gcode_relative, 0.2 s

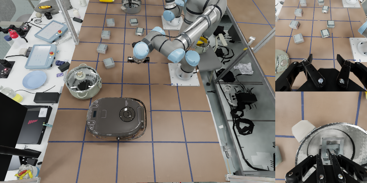R 505 -585 45, 0 0 -100, 5 -100 0, 27. L 426 452 256, 0 -50 -87, -100 -1 0, 88. Camera 469 1124 1033, -4 -48 -87, -100 0 5

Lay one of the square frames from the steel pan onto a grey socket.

T1 G91 G1 X0.0 Y0.0 Z0.0 A0.0 B0.0 C0.0 S0.2
